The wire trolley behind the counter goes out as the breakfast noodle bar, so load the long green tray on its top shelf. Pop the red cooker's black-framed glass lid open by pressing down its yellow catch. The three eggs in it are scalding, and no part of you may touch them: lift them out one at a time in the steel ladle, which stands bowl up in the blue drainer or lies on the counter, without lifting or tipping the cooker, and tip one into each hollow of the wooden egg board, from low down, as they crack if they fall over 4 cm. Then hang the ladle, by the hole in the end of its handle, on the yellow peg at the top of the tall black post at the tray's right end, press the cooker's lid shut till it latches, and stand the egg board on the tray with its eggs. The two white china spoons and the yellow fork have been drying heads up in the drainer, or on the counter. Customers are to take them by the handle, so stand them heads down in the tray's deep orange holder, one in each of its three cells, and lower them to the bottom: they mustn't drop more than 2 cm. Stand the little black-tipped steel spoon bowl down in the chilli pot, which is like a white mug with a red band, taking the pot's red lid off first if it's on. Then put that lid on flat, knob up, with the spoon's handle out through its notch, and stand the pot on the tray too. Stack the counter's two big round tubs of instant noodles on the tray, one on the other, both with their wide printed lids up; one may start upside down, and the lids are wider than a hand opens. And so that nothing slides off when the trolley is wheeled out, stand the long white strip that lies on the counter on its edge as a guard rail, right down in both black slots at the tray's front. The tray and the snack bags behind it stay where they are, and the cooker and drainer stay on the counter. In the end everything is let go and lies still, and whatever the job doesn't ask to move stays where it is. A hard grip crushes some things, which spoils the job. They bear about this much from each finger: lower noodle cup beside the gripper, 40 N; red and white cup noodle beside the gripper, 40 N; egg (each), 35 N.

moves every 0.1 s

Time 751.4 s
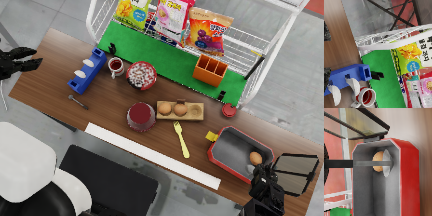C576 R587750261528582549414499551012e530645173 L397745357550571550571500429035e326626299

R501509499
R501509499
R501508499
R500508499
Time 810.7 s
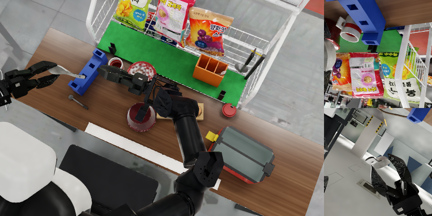C576 R446749347407490536487418444034e523719249 L409757350576539552516411544042e303669296

R490502499501497503500 L499498503491494493490
R491503499501498502500 L499499502493495494490
R492502500501498501500 L501498502493496494490
R493501499501498502500 L502499502492496494490
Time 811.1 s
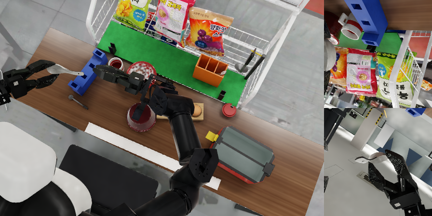C576 R442749347406486532492419442034e520720251 L408757350576539553508414551042e299673290

R493502499 L503499501491496494490e489530471
R493502500501499501500 L505499500489495493490e488539462
R495502499 L507498499490496493490e490539464
R497503498 L512497498474488480490e499606402
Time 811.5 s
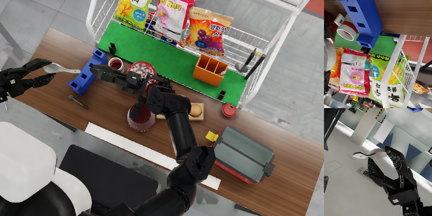C576 R440749347406484531494420441034e518721253 L403758352573542554506417556042e297677281

R500503499 L517497496459480468490e538665353
R500503499 L530494493462482466490e543662369
R500502499 L562489484468488462490e551656400
R500502499 L589483479476496461490e554637437
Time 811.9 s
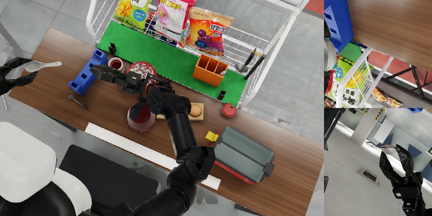C576 R440749347406484531494420441034e518721253 L388762354563550559487432572042e296694254

R500502499 L594478482485503467490e549605469
L572476491494505478490e535563492
L529485500500502492490
L502499501
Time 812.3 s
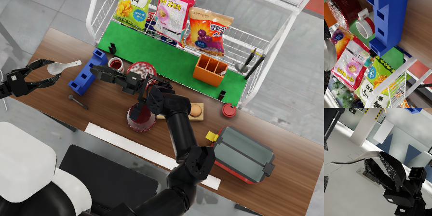C576 R440750347406484531494420441034e518721253 L409757350575539553474444578042e307717248

hold
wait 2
R490499503499498501500
R481498506499497501500
R480497507
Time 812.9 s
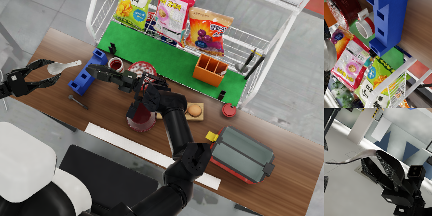C576 R435750348406484529496419441034e515721255 L409757350575539553474444578042e307717248

R486497506500499500500
R489499505499499500500
R488497504
R491497504
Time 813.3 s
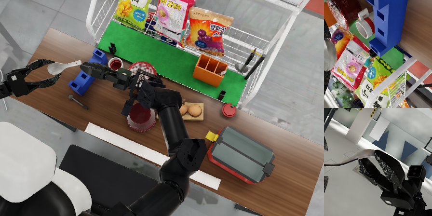C576 R431750350405484528497419442034e512721258 L409757350575539553474444578042e307717248

R492497503
R492497504
R492496504
R493496503
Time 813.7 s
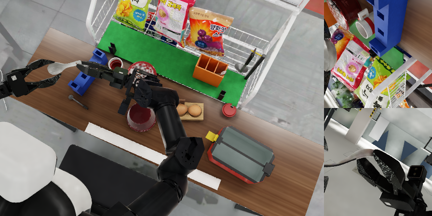C576 R428749350405484528497418442034e511721259 L409757350575539553474444578042e307717248

R495496503
R496496502500499501466
R498497501500499501466
R500498501500500500475
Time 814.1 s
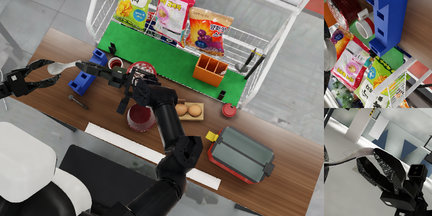C576 R427749351405483527498418442006e510721260 L409757350575539553474444578042e307717248

R500498501500500500493
hold
hold
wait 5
L501500500500500500516
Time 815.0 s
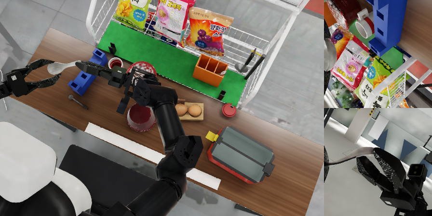C576 R427749351405483527498418442004e510721260 L409757350575539553474444578043e307717248

L501500500500500500516
L500500499500500500514
L499500501500500500506
hold
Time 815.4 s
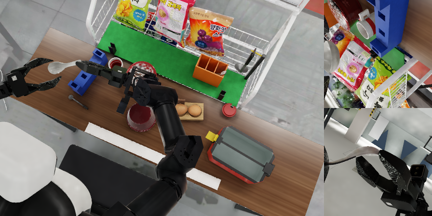C576 R427749351405484528497418442004e510721260 L409757350576539553474444578057e307717247

hold
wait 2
L490495494
L481490487
R513495500498503496497 L478490485e509498462
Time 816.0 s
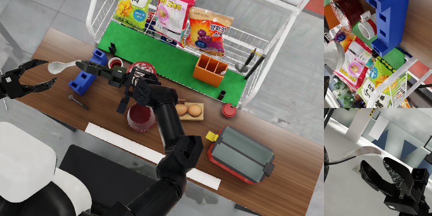C576 R427748351405483528497418442004e510721260 L406754348576539552474444579057e307715243

R527491501496507491497 L479492487e512501464
R533487501497507491497 L482492491
R529484500497506492497 L490496495512506509500
R530485501496507491497 L497499498524512517500e496495501
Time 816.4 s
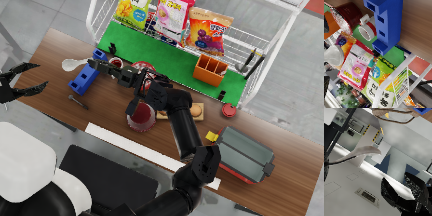C576 R438745352407497538482416449004e522717252 L400751343576539552480438576057e309714233

R530486501496506491497 L498502501525512517500e495496505
R529486500496506491497 L498501502525512516500
R532487501496507490497 L498500502528514518500
R531488502497507491497 L498500501526513517500
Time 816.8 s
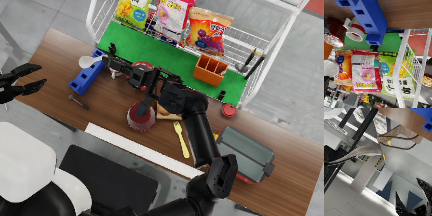C576 R454740353414514548464417458004e532710245 L400752344576539552517411542057e305711237

R530488502497506491497 L499500501526513517500e488486512
R533490501495507490497 L500499500528514519500e488484513
R533490502496507491497 L500500499525513517500
R532493501497507491497 L501498498525513516500
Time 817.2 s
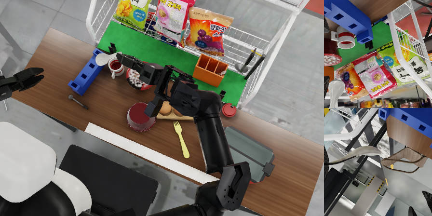C576 R466737354421528555449420468004e537704240 L400752344575539553545411501057e302706241

R534497501496507490497 L501498499527515518500
R533496502496507491497 L502498498525514517500e493490507
R533496503496507491497 L502498499525514517500
R536499502496508490497 L502499497527515518500
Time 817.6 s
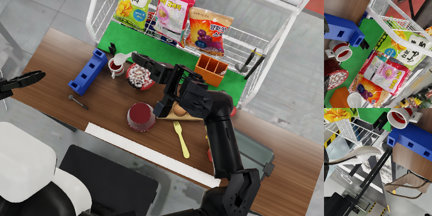C576 R480737355432541561436426479004e540699237 L400752344575540552563434460057e300703244

R534498502496507491497 L502498498525514516500
R533498501496507491497 L502498497525514516500
R537499502496508490497e503494497 L502498497527515518500
R536499502496508491497e502495497 L503500496524514517500e493486507
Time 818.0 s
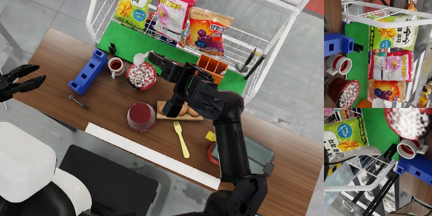C576 R494737355445553565425434491004e542695235 L399751345575539553565473429057e299701244

R534499503496508492497 L504501495524515517500e493485510
R538501502496508490497 L503502493526516519500
R536499502496507491497 L502503494524514517500
R535499501496508491497 L502503494523514517500
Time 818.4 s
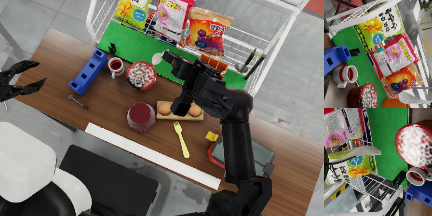C576 R508737356460563566417444503004e543692235 L400750345575539553550519416057e296696248

R538500502495509490497 L501504495525516519500
R535500502496508491497 L501503496524515518500e494485514
R535499502496507491497 L504509493511509515500e495485516
R536501501495508491497 L507513492501504514500
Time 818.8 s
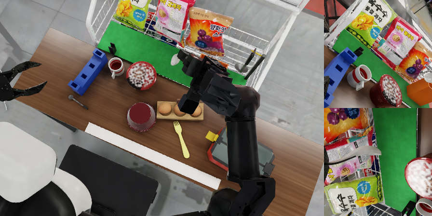C576 R520737357474571566412455514004e544689236 L400752343574542552530548418057e295692253

R535499502496508491497 L510509491499504512500
R534500502496507491497 L511507492500504512500
R537501502496508490497 L510510491499504513500
R535500502496508491497 L512506491499504511500
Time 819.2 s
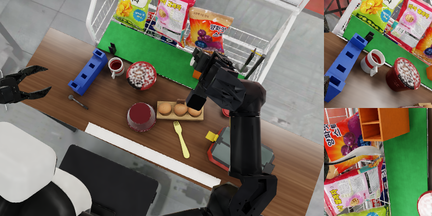C576 R536737357493577563409469528004e543686239 L404758340566558547515551415057e294689263

R535500501496508491497 L512506492499504511500
R537499501496508490497 L512508492499504513500
R536500501496508491497 L512507492499505512500
R519500501498504496497 L514508491498506513469
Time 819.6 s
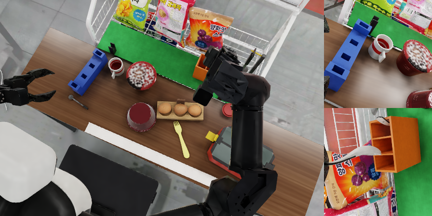C576 R549737358508580559410481539004e542684242 L408762337557571542502550413054e298684281

R507500500 L513512490498506516469
R503500499 L515512490498509518475
R503500499e499504502 L513513491497509519490
R502500499e499504502 L513513494497508518500e563468561
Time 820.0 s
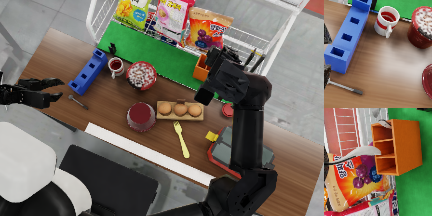C576 R550737358509580559410482539004e542685243 L412768333540585533482543412027e317667313

L515514492496509517500e562482547
R501501499 L516515490495509516500
L515514491495509516500
L514515490493509516500
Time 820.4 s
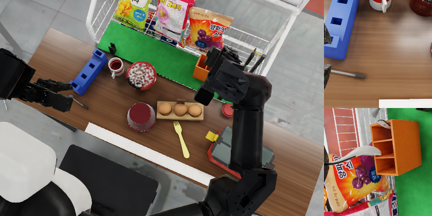C576 R550737358509580559410482539004e542685243 L418773329523595523462530413027e342661327

L513515489492509516500
L511514490493508515500
L509512491494507512500
L507510492495506510500
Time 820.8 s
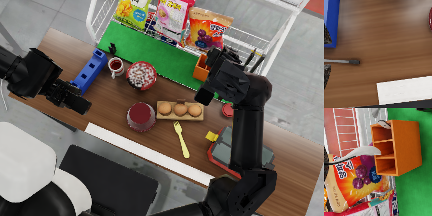C576 R550737358509580559410482539004e542685243 L423778325506599512448514416027e362658332

L503506496497503506500
L502505496497502505500
L501506495496502506500
L502507495497503506500
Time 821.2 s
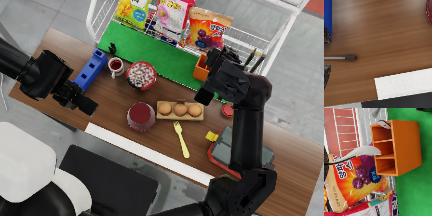C576 R550737358509580559410482539004e542685243 L425780324500600509444507417027e370658332

L502507496497503506500
L501506495496503506500
L501505496497503505500e513506500
L500504497498502503500
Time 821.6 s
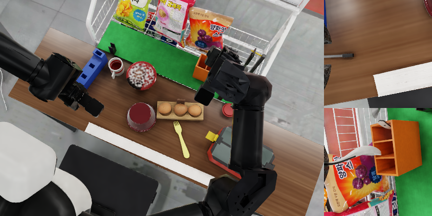C576 R550737358509580559410482539004e542685243 L426782323494600506440501420027e376659332

L499503496
L498501497
L498501497
L499500498
L499500498
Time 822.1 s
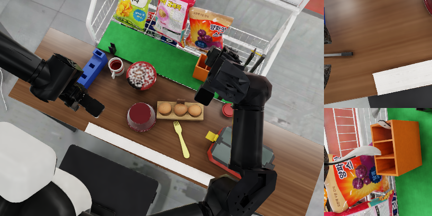C576 R550737358509580559410482539004e542685243 L426783323493600505440500420027e376660332

hold
hold
hold
R500509501
R499518501500500501497
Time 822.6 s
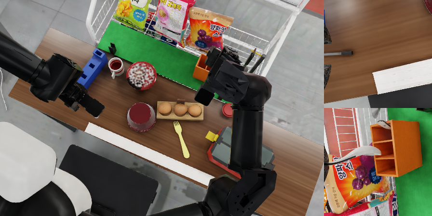C576 R550739358509580559410482539004e542686243 L425782323493600505440499420027e376660332

R498526500
R499529500
R498534499
R498537499
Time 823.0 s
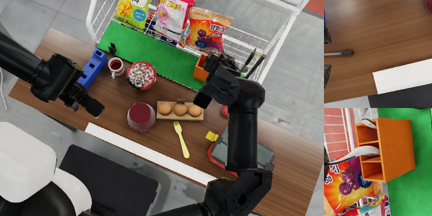C576 R550751358509580559410481539004e541690242 L425782323493600505440499420027e377660332

R498527499
R498524500
R500522501
R499525498
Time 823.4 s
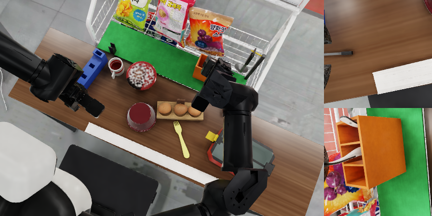C576 R550761358509580559410481539004e540694242 L425782323493600505440499420027e377660332

R500520499
R500515500
R500509500
R500507500
